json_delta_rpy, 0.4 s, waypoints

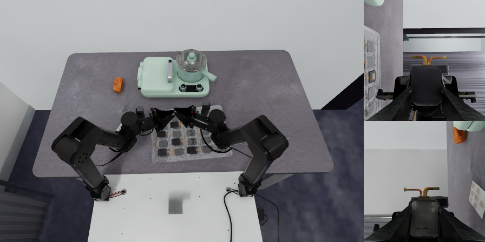R 304 -12 172, 44 90 0, 0 0 -100, 34. L 292 9 173, 41 -91 -1, 1 -1 100, 34. Camera -145 -11 916, 48 -3 -88, -3 -100 2

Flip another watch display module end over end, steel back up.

{"right": {"rotation": {"roll": 0.1, "pitch": 0.0, "yaw": 0.0}, "grip": 0.30}, "left": {"position": {"x": 0.0, "y": -0.2, "z": -0.2}, "grip": 0.54}}
